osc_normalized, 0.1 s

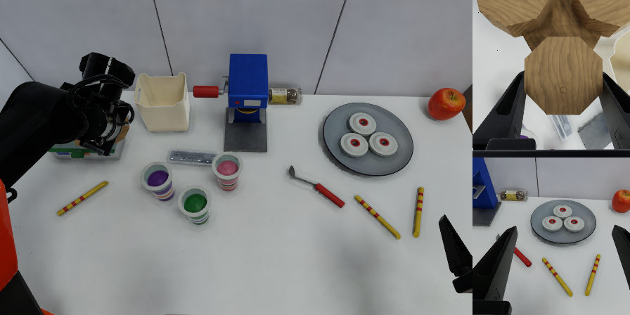R 194 -319 267, 99 8 -12, 8 -100 1, 82. L 412 264 154, 53 21 -82, 82 -38 43, 59. Camera 56 0 656, 50 2 -86, 3 -100 0

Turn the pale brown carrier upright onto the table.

[0.069, 0.040, 0.044, 0.016, 0.035, 0.056, -0.74, -0.065, -0.064, 0.038, -0.102, -0.036, -0.012, 0.63]
